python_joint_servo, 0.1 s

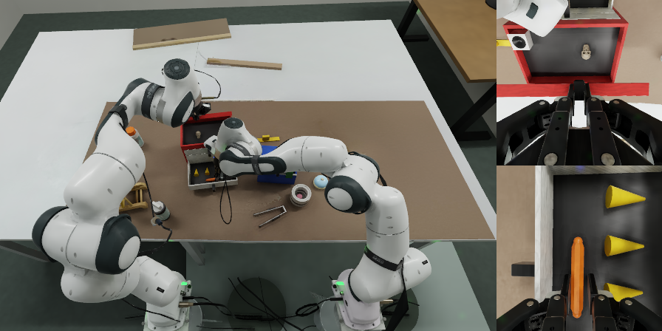R joints 19 40 35 -89 -7 130 -47, 443 195 43, -12 26 -96, 99 15 -9, 21. L joints -29 -11 9 -114 12 121 151, 566 255 319, 34 4 -94, -12 99 0, 13. Camera -143 49 1130, 51 0 -86, 0 -100 -1
right.servo_j([0.328, 0.704, 0.606, -1.554, -0.115, 2.264, -0.827])
right.gripper.move(0.021)
left.servo_j([-0.503, -0.200, 0.157, -1.992, 0.214, 2.117, 2.637])
left.gripper.move(0.013)

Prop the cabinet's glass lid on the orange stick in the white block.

right.servo_j([0.328, 0.704, 0.606, -1.553, -0.115, 2.261, -0.820])
right.gripper.move(0.020)
left.gripper.move(0.000)
